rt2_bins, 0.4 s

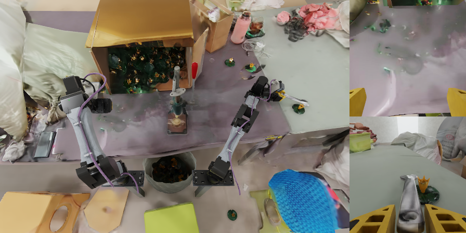R 479 -708 76, -19 -98 -2, -98 19 -4, 24. L 269 312 285, 52 0 -85, 0 -100 0, 75. Camera -192 -19 1002, 49 -2 -87, -1 -100 1

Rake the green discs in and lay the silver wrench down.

0 128 128 128 128 128 128 255 128 128 128 128 128 128 49
